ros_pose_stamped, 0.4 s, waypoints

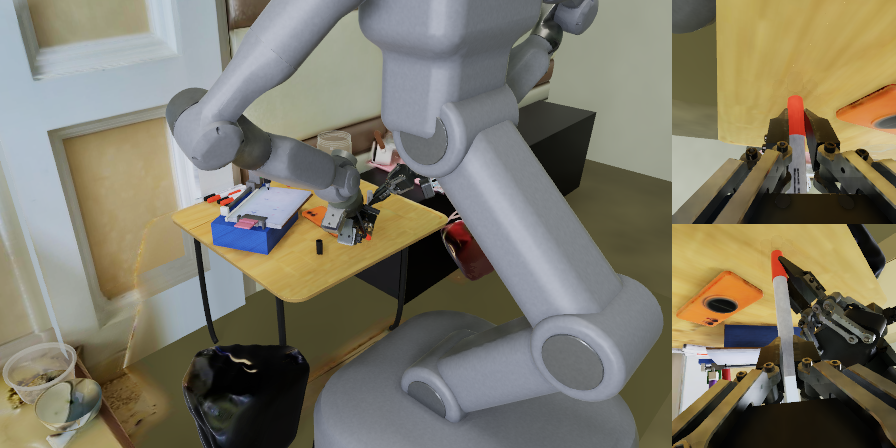R 229 -83 119, 50 58 -64, -75 66 0, 13. L 231 -76 31, 21 -61 -77, 94 33 -1, 15. Camera -568 827 713, 62 -62 -48, -70 -71 0
right_pose: {position: {x: 0.2292, y: -0.0832, z: 0.1188}, orientation: {x: -0.375, y: 0.825, z: 0.176, w: 0.386}}
right_gripper: {position: 0.0127}
left_pose: {position: {x: 0.2307, y: -0.0759, z: 0.0310}, orientation: {x: 0.544, y: 0.767, z: -0.200, w: 0.276}}
left_gripper: {position: 0.0147}

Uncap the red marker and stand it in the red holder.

right_pose: {position: {x: 0.2278, y: -0.0847, z: 0.1288}, orientation: {x: -0.375, y: 0.825, z: 0.176, w: 0.385}}
right_gripper: {position: 0.0000}
left_pose: {position: {x: 0.2307, y: -0.0787, z: 0.0330}, orientation: {x: 0.544, y: 0.767, z: -0.198, w: 0.277}}
left_gripper: {position: 0.0000}
